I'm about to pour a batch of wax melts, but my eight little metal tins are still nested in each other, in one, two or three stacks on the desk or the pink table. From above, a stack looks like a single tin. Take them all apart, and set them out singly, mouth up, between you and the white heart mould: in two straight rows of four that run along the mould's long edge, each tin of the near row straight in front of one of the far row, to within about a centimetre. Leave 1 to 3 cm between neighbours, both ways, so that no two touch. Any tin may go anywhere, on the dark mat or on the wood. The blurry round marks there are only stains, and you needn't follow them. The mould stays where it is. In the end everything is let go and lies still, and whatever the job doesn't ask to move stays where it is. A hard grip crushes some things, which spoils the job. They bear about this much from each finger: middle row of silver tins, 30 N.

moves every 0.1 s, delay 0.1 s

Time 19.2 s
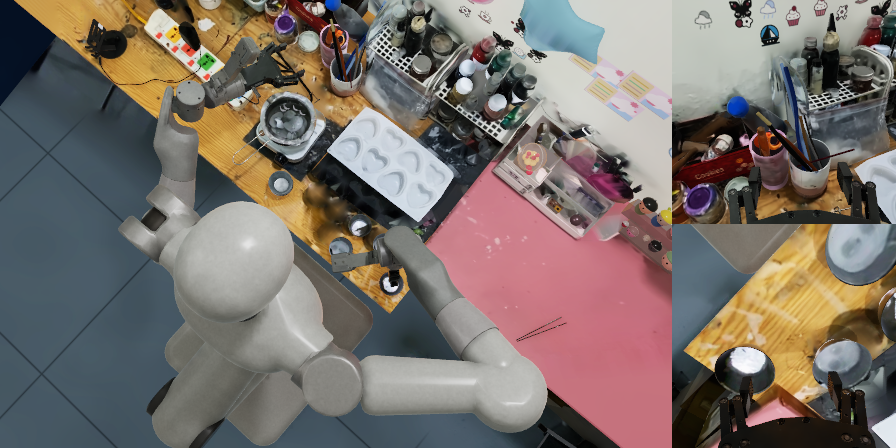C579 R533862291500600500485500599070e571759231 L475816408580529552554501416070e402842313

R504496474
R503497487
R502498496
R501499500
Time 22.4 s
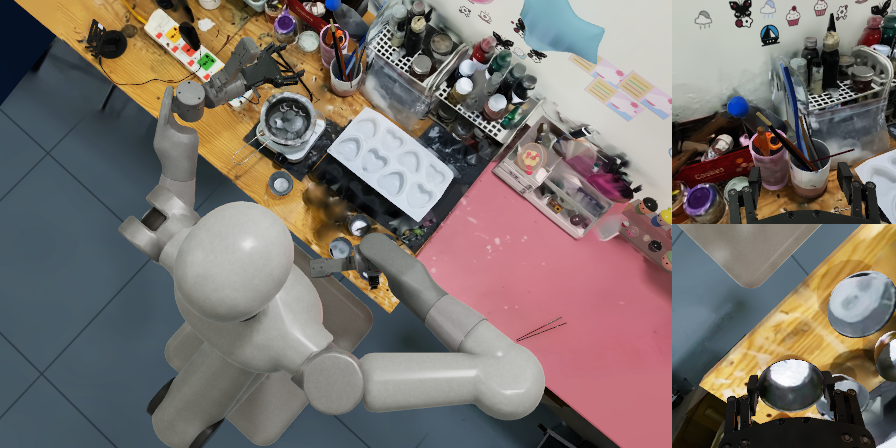C579 R520863291500600500485500599058e571763238 L475816408580529552554501416070e402842313

R496517501
R499510499499500500514
R499505498499500500513
R499502499500500500510
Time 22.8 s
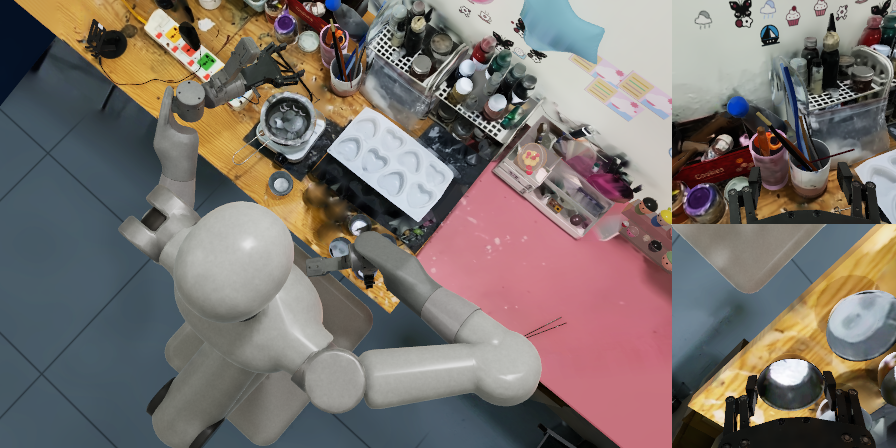C579 R518868292500600500485500599064e571766242 L475816408580529552554501416070e402842313

hold
hold
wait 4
R502489499
R503478499
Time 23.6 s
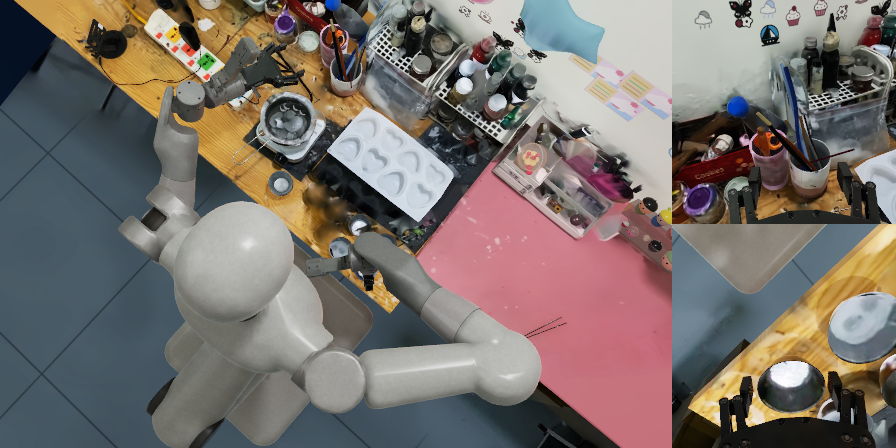C579 R518868291500600500485500599070e571766241 L475816408580529552554501416070e402842313

R517469498
R530466494
R546465489
R554466486
